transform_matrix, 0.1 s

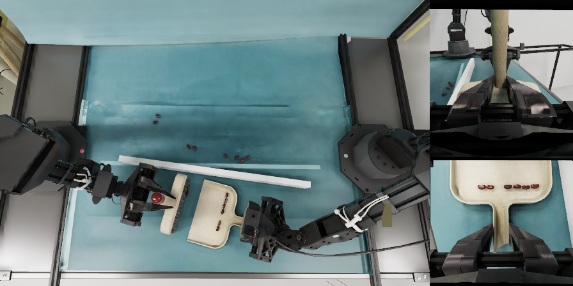R -187 -95 19, 12 50 -85, 97 -26 -1, 25. L -134 108 111, -24 -96 16, -97 24 0, 18. Camera -162 14 795, 25 -2 -97, 1 -100 3
right matrix: 0.228 0.966 0.123 -0.187 0.824 -0.259 0.504 -0.095 0.519 -0.014 -0.855 0.019; gripper: 0.025
left matrix: 0.038 -0.971 -0.237 -0.134 0.155 0.240 -0.958 0.108 0.987 0.000 0.159 0.111; gripper: 0.018

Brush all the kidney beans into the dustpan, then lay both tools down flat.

right matrix: 0.234 0.964 0.129 -0.186 0.834 -0.267 0.483 -0.098 0.500 -0.006 -0.866 0.009; gripper: 0.000
left matrix: 0.036 -0.968 -0.249 -0.139 0.159 0.252 -0.955 0.082 0.987 -0.005 0.163 0.109; gripper: 0.000
